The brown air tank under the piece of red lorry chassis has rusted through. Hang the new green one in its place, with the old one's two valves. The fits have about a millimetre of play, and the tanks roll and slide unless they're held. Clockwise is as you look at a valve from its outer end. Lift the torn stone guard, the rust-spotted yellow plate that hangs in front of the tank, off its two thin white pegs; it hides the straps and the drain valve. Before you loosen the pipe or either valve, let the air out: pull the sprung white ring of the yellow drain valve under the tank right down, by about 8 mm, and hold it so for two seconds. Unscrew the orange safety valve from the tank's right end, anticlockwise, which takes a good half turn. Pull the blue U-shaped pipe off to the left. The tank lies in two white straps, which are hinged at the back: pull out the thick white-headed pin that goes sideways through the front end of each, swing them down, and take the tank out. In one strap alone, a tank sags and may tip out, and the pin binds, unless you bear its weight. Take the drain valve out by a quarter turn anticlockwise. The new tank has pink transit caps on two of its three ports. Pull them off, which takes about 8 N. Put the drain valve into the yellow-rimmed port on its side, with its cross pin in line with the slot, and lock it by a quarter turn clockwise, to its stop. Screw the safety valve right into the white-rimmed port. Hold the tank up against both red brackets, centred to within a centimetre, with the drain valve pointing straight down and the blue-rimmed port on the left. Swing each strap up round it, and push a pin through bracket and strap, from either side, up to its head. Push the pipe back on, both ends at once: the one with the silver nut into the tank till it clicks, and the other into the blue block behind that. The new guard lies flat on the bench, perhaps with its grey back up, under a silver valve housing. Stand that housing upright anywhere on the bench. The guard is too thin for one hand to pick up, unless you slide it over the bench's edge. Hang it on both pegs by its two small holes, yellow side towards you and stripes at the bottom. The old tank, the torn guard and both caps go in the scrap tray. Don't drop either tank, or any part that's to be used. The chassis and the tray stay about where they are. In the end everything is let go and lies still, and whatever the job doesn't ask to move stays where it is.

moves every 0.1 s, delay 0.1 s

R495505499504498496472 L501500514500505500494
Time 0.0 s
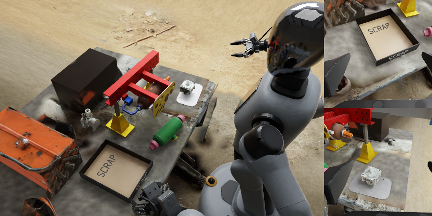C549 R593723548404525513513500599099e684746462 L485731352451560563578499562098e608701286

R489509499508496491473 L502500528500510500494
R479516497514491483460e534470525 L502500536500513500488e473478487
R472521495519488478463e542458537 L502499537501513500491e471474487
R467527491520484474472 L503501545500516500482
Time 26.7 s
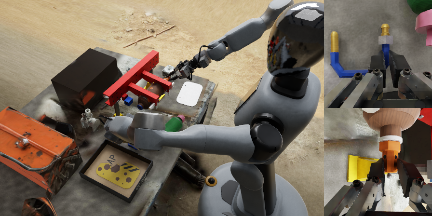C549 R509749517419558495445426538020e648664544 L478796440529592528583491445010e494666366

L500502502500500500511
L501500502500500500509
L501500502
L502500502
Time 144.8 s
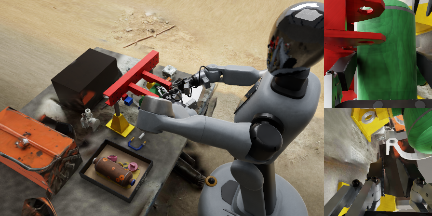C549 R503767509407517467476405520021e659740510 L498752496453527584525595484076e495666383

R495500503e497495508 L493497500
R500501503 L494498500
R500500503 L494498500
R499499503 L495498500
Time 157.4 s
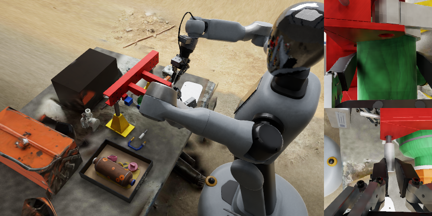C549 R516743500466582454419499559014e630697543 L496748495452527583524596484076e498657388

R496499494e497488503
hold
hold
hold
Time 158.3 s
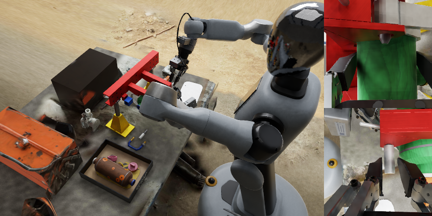C549 R515743498466582454419500559025e629695544 L496748495452527583524596484076e498657388

hold
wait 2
R503494504
R505487508
R504486520504500504500
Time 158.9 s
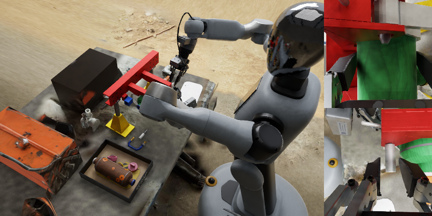C549 R516742499466582454419500559027e630694544 L496748495452527583524596484076e498657388

R502487530509499508500e521482503
R500496538514499512510e527484502
R497503540517499514510
R499508528513499510508
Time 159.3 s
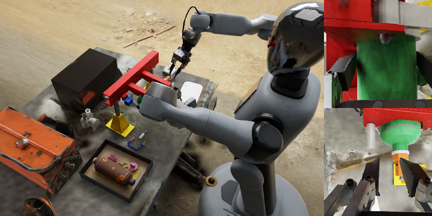C549 R515738512455583467420479557032e637689545 L496748495452527583524596484076e498657388

R500506516508499506500
R500503506503499503500
R501502502
hold
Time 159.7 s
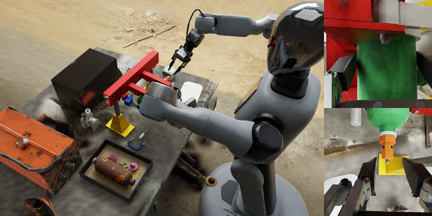C549 R515740519448582475422467554037e643688545 L496748495452527583524596484076e498657388

hold
hold
R497506498
R494512497
R491518494
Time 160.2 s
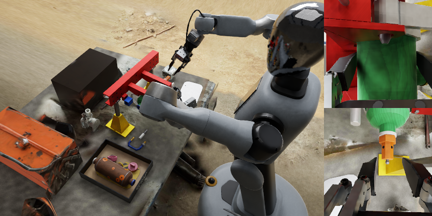C549 R514741519448582475422467554037e642689544 L496748495452527583524596484076e498657388

R489520493
R490518494
R492515496
R495509498500500500463
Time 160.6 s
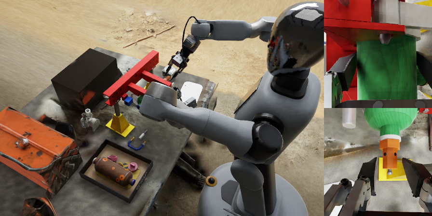C549 R510748516448582475422467554037e639691544 L496748495452527583524596484076e498657388

R498504499500500500463
R500501500500500500473
R500501499500500500481
R500501499500500500481
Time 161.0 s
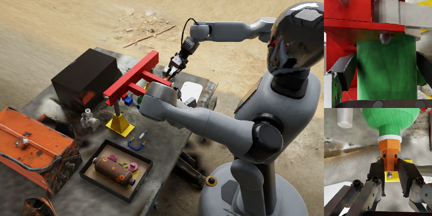C549 R509749516448582475422467554020e638692544 L496748495452527583524596484076e498657388

R500501499500500500481
R500503500 L500501500
R500505500 L500503500
R499507500 L500504500
R500509500 L501505500
R501509500 L502505500
R501507500 L502504501
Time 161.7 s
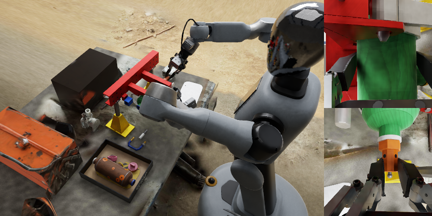C549 R508750516447581475423466554020e638693544 L495749495451526583524596484076e498658388

R501506501 L502503501
R501506500 L502503501
R502506500 L502503500
R502506500 L502503500
R502506500 L502503500
R502506500 L501503500
R502506500 L501503500
R502506500 L501503500
R502506499 L501503500
R502506499 L501503500
R502506500 L501503500
R502506500 L501503500499500499521
R502506499 L501503500499500499521
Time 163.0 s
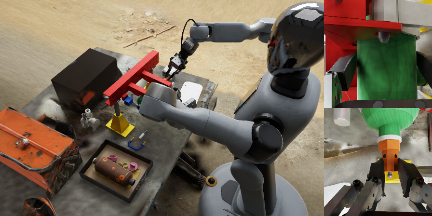C549 R508750516447581475423466554020e638693544 L496749495451526584523596484076e498658389

R502506499 L501503500499500499518
R501505500 L500508497498499499506
R501505500 L499511495497499499500
R501505499 L499510495497499499500
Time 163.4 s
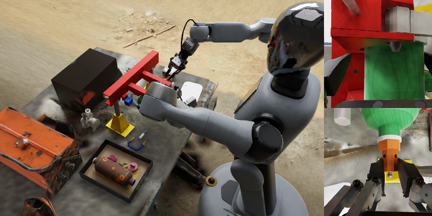C549 R508750516447581475423466554020e638693544 L496747497452523585523596486095e498658389

R501504499 L498510495497499499500
R501504500 L498510495497499498500
R501505500 L498510495497499498500
R501505499 L498510495497499499500
R501504499 L498510495497499499500
R501504500 L498510495497499499500
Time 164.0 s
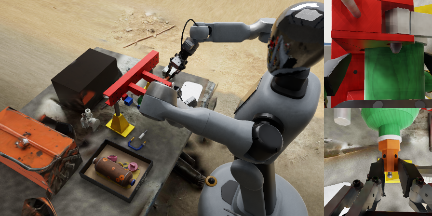C549 R508750516447581475423466554020e638693544 L496747497452524585523596486095e498658389

R501504500 L498510495497499499500
R501505499 L498510495498499499500
R501505499 L498510495498498499500
R501504500 L498509495
R501504500 L499509496
R501504499 L499509496
R501504499 L499509496
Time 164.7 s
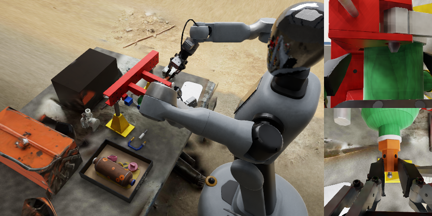C549 R508750516447581475423466554020e638693544 L496747497452524584523596486095e498658389

R501504500 L498508496
R501505500 L498508496
R501504499 L498506496
R501504499 L498506496
R501504500 L499506497
R501504500 L499506497
R501504499 L498506497
R501504499 L498506496
R501504500 L499506497
R501504500 L499506497
R501504499 L499506496
R501505499 L499506496
R501504500 L500507494
R501504500 L502508491
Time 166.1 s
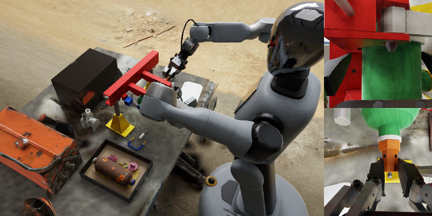C549 R508750516447581475423466554020e638693544 L496747497451524584523596486095e498659389

R501504499 L503509488
R501504499 L503509488
R501504500 L503508488
R501504500 L503508489
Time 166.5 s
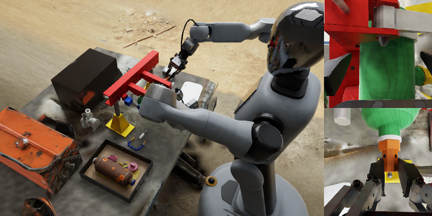C549 R508750516447581475423466554020e638693544 L498748494451524584523596486095e498659388

R501504499 L502508492
R501504499 L501507494
R501504500 L499506496
R501504500 L499506496
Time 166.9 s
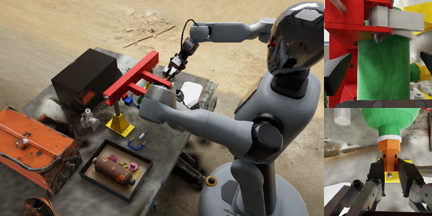C549 R508750516447581475423466554020e638693544 L499748492451524584523596486095e498659388

R501504499 L499506496
R501504499 L499506496
R501504500 L498506496
R501504500 L498506496
R501504499 L499505497
R501504499 L500505497
R501504500 L500505498
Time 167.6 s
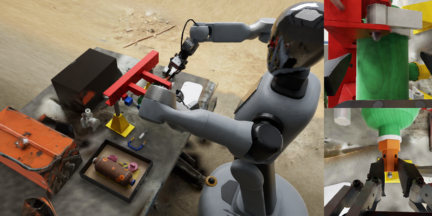C549 R508750516447581475423466554020e638693544 L499749492451525584523596485095e498660387

R501504500 L499503498
R501504499 L499502499
R501504499 L499502499
R501504500 L499502499
R501504500 L499502499
R501504499 L499502499
R501504499
R501504500
R501504500
R501504499 L505497492
R501504499 L510493484
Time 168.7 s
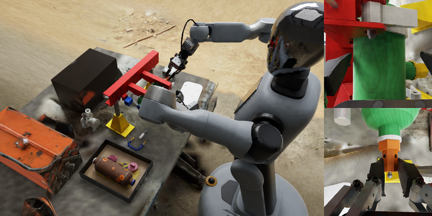C549 R508750516447581475423466554020e638693544 L499750491451525583524596485095e497660387

R501504500 L516489478
R501504500 L518488475
R501504499 L517497470500503499478e500489489
R501504499 L516506467501505499478e499494488
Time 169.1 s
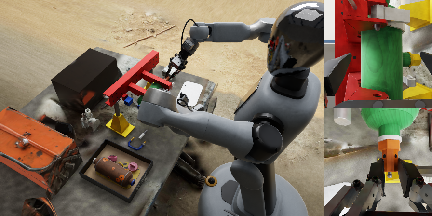C549 R508750516447581475423466554020e638693544 L504746482451525584524596485093e497658382

R501504500 L511518461501507499460
R501504500 L509526458502509498460
R501504499 L494533459501510498460
R501504499 L482534464502510499468e494515468
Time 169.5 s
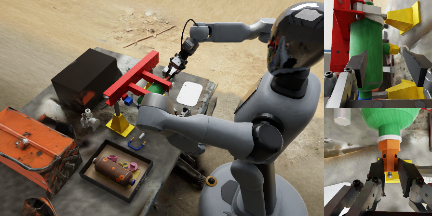C549 R508750516447581475423466554020e638693544 L509755465465523591524596485039e495659375

R501504500 L464531476502509500481e495515467
R501504500 L454529484502508499491
R501504499 L448519501503509501500
R501504499 L447517508502510501500
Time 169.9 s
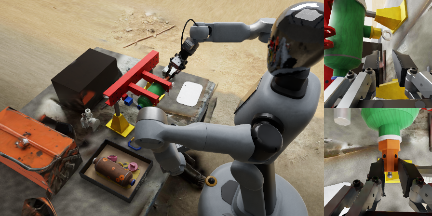C549 R508750516447581475423466554020e638693544 L496765459477521595525596485021e494664368

R501504500 L451508522503510501500e498515499
R501504500 L454503529503509501500e498517501
R501504499 L465497527503507501500
R501504499 L475497521502505502500
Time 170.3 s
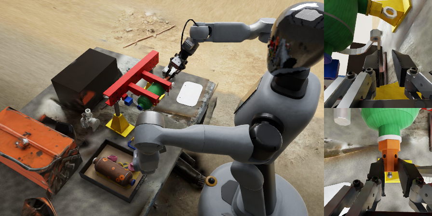C549 R508750516447581475423466554020e638693544 L479769467491518598524596485020e493669368

R501504500 L489499511
R501504500 L497499505
R501504499 L501499502
R501504499 L502499502
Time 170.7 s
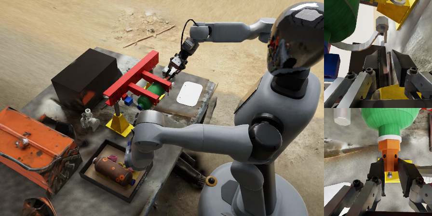C549 R508750516447581475423466554020e638693544 L474768470493516598522596486020e493671371

R501504500 L501499502
R501504500 L501499502
R501504499
R501504499 L502500501
R501504500 L502500501
R501504500
R501504499
R501504499
R501504500
R501504500
R501504499
R501504499 L499501509
R501504500 L499503518501500501500
R501504500 L497503525
R501504499 L496504526501500502500
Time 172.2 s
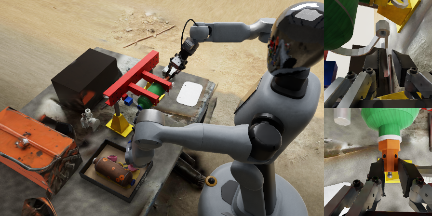C549 R508750516447581475423466554020e638693544 L475769475494516599522597486020e493673374

R501504499 L496503524502500503500
R501504500 L496503521
R501504500 L496502511501499501480
R501504499 L497499505500500501480e499503497
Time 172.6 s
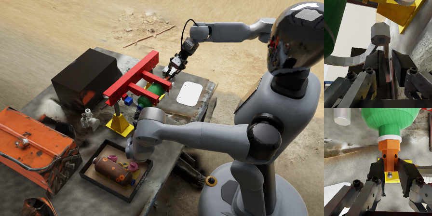C549 R508750516447581475423466554020e638693544 L474771484494514599519597488016e494677379

R501504499 L498499501500500500488e499501495
R501504500 L498497500501500500495
R501504500 L498497500501499500495
R501504499 L498497500501499500495
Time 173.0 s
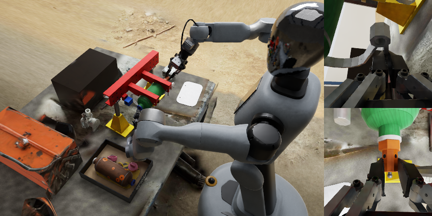C549 R508750516447581475423466554020e638693544 L474771485494514599519597487006e494677379

R501504499 L503497497497500495495
R501504500 L508497493494500490495
R501504500 L514496490491500486495
R501504499 L517495488490500484496
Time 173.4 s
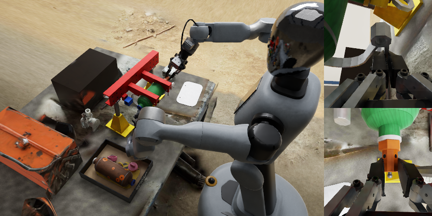C549 R508750516447581475423466554020e638693544 L476771483495521598528594481005e494673377

R501504499 L518493488489500483496
R501504500 L517492488489500483496e503471481
R501504500 L517490488489500483496e503473478
R501504499 L516488488489500482496
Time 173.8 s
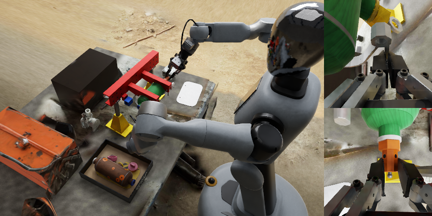C549 R508750516447581475423466554020e638693544 L484770478502538593550580466005e495661372

R501504499 L515486489489500483496
R501504500 L514485490489500483496e505479481
R501504500 L513484490489500483496e504485475
R501504499 L512482491489500483496
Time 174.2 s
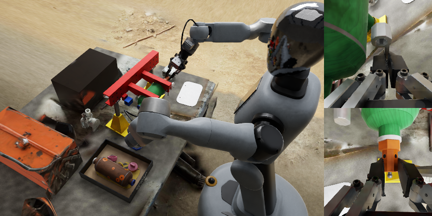C549 R508750516447581475423466554020e638693544 L490766474514551585568557454005e497652367

R501504499 L511481492489500484496
R501504500 L509480493489500484496e503493482
R501504500 L508480494489500484496e501500479
R501504499 L507478494490500483496
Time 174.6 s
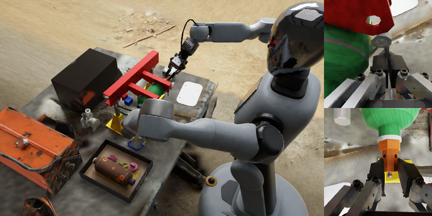C549 R508750516447581475423466554020e638693544 L496759470528560575579529447005e499647361

R501504499 L504482496492500487496
R501504500 L502486498494500491496
R501504500 L500489498495500493496
R501504500 L500490499496500494496
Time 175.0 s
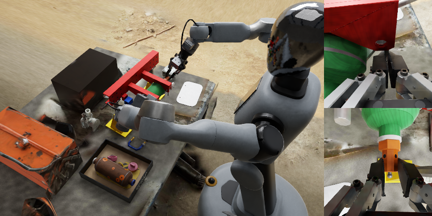C549 R508750516447581475423467554020e638693544 L498753469539562568583507445005e499646360

R501504500 L500491499497500495496
R501504500 L500490499497500495496
R501504500 L500491499498500496514
R501504500 L499492500500501498510
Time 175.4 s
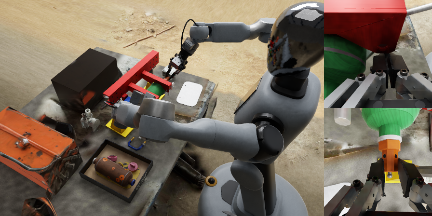C549 R508750516447581475422467554020e638693544 L499752468544563564584498445006e499646361

R501504500 L499494501501501500507
R501504500 L498496502
R501504500 L499497502
R501504500 L499497502
R501504500 L494491495
R501504500 L489484489
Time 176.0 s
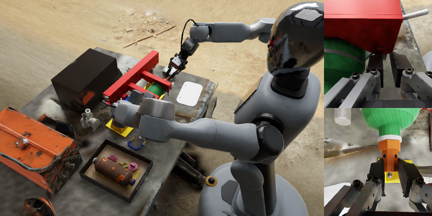C549 R508750516447581475422467554020e638693544 L499750467545563564583497444013e499646360

R501504500 L484493474499499502509
R501504500 L482506463496499504509e504499473
R501504500 L484530458493499505514e500506480
R501504500 L486544463492500506509
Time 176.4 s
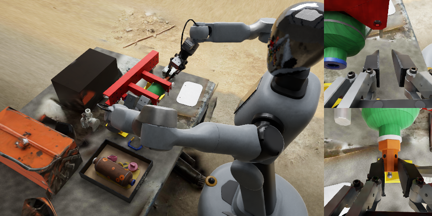C549 R508750516447581475422467554020e638693544 L493750456542566562583499445022e500645354

R501504500 L482554482491500506506
R501504500 L475557501491500507500
R501504500 L471553514492500507500
R501504500 L470550516493499506500e489534534
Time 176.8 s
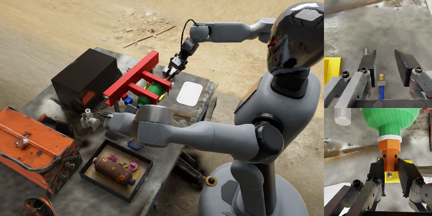C549 R508750516447581475422467554020e638693544 L486771452536577553583500444029e497651360

R501504500 L475537513495499505500e493529523
R501504500 L482525510496499504500
R501504500 L489511505498500502500
R501504500 L495503502
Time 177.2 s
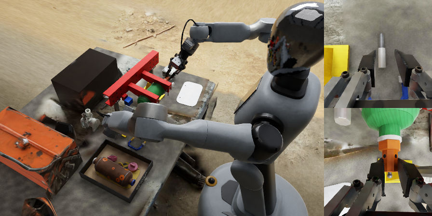C549 R508750516447581475422467554020e638693544 L478784457531582548583501444029e495661370

R501504500 L497501498
R501504500 L499501498
R501504500
R501504500
R501504500
R501504500
R501504500
R501504500
R501504500
R501504500
R501504500
R501504500 L500509500
R501504500 L500518499
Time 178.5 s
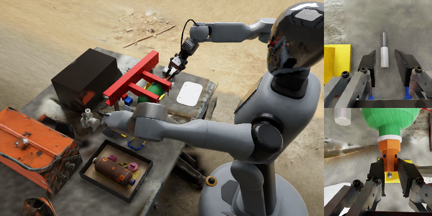C549 R508750516447581475422467554020e638693544 L477785457531582548583501444029e494662371

R501504500 L500525499
R501504500 L500527499500499501500
R501504500 L499522500
R501504500 L500516500
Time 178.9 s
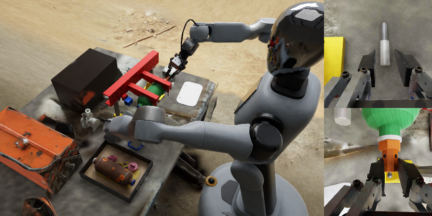C549 R508750516447581475422467554020e638693544 L478796456530582548583501445029e494668373

R501504500 L499507501500500500471
R501504500 L499502501500500500471
R501504500 L499499502500500500481
R501504500 L500499502500500500487
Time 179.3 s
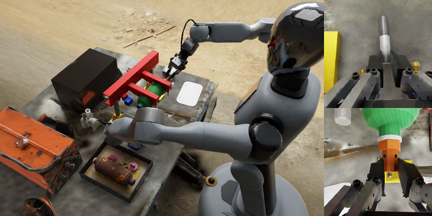C549 R508750516447581475422467554020e638693544 L477798456530582548583501445014e494670374

R501504500 L500499502500500500487
R501504500 L500499502500500500487
R501504500
R501504500
R501504500
R501504500
R501504500
R501504500
R501504500
R501504500
R501504500
R501504500
R501504500
R501504500
R501504500
R501504500 L500492500
R501504500 L500483500
R501504500 L501470498
R501504500 L503462496
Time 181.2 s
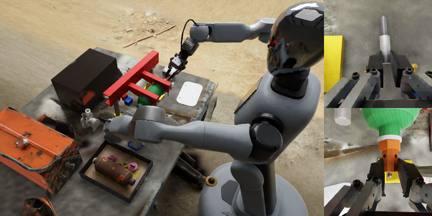C549 R508750516447581475422467554020e638693544 L477793456530583547583501445013e494666373

R501504500 L508455489
R501504500 L513453483
R501504500 L517453477e511466459
R501504500 L520452475e514469456
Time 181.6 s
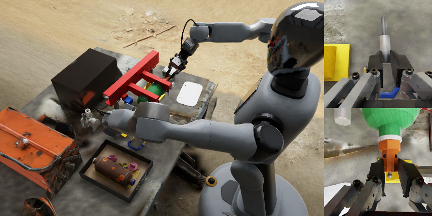C549 R508750516447581475422467554020e638693544 L479775452530583548584502445013e497653364

R501504500 L519448485
R501504500 L516446494
R501504500 L509451506
R501504500 L503456515
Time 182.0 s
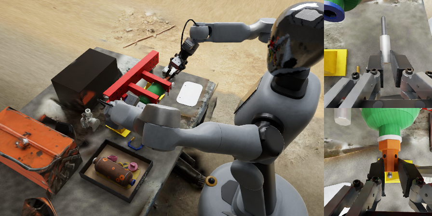C549 R508750516447581475422467554020e638693544 L485754447530583548584501445013e503641351

R501504500 L500468516e504492500
R501504500 L498478513e502497499
R501504500 L498491505
R501504500 L499498501
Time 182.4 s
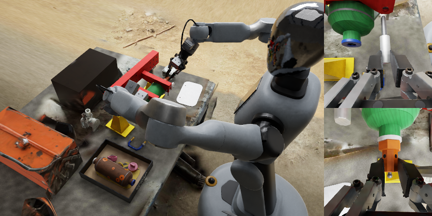C549 R508750516447581475422467554020e638693544 L486742452530583548583501445013e505637351

R501504500
R501504500
R501504500
R501504500
R501504500
R501504500
R501504500
R501504500
R501504500
R501504500
R501504500
R501504500 L504502503501502499490
R501504500 L508504506502504498490
R501504500 L509504508
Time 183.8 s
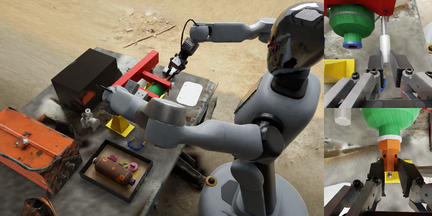C549 R508750516447581475422467554020e638693544 L486742453532582548582501443013e504637351

R501504500 L507501509
R501504500 L506499510
R501504500 L507500510
R501504500 L506501506
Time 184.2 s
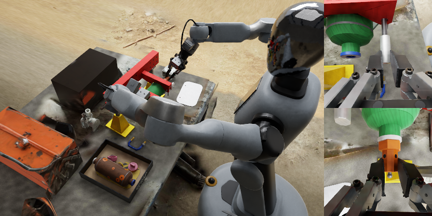C549 R508750516447581475422467554020e638693544 L488743456533581548581501442013e504638353

R501504500 L503501503
R501504500
R501504500
R501504500
R501504500
R501504500
R501504500
R501504500
R501504500
R501504500
R501504500
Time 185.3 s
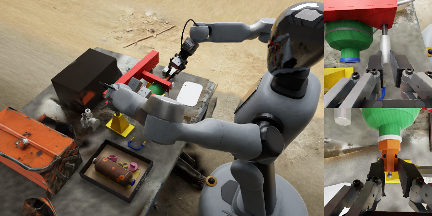C549 R508750516447581475422467554020e638693544 L490743457533581548581501442013e504638355

R501504500
R501504500 L503500503
R501504500 L505499507
R501504500 L507499509
R501504500 L507499509
R501504500 L505499506
